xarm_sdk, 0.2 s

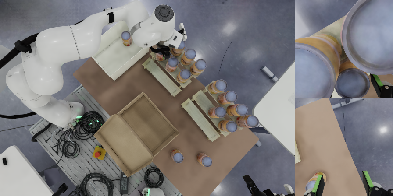R 459 -556 251, 28 -9 -96, -30 -96 0, 76. L 655 223 187, 8 -3 -100, -36 -93 0, 76. Camera 323 12 1033, 10 9 -99, 72 -70 1
right.set_servo_cartesian([458.6, -556.3, 251.2, 179.9, -17.2, -17.2])
right.set_gripper_position(737)
left.set_servo_cartesian([655.0, 223.3, 186.7, -179.8, -5.0, -20.8])
left.set_gripper_position(741)

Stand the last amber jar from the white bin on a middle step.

right.set_servo_cartesian([458.6, -556.4, 251.2, 180.0, -17.1, -17.2])
right.set_gripper_position(736)
left.set_servo_cartesian([653.3, 224.0, 194.0, -180.0, -4.9, -20.8])
left.set_gripper_position(735)
